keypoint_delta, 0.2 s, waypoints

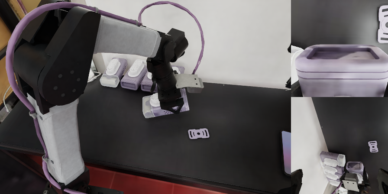R 305 293 324, -14 92 38, -32 32 -89, 88. L 59 483 394, 28 96 2, 2 1 -100, 72. Camera 562, -6 75 65, 100 8 0

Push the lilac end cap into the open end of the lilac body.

R500500500502500504498502496 L500526492461506537459510455
